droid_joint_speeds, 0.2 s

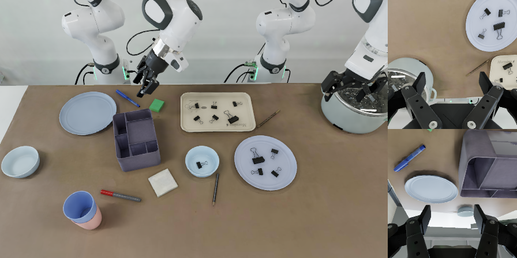R joints 23 -11 24 -130 -27 98 -50, 357 -201 182, 17 -59 -79, 96 27 1, 68. L joints 5 -3 -8 -99 1 93 5, 529 424 307, -6 3 -100, -7 -100 -3, 88. Camera 1041 -33 886, -58 3 -81, 3 100 2

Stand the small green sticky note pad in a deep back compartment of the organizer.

[0.43, -0.29, 0.35, -0.74, -0.57, 0.62, -0.11, 0.22, 0.00, 0.00, 0.00, 0.00, 0.00, 0.00, 0.00, 0.00]
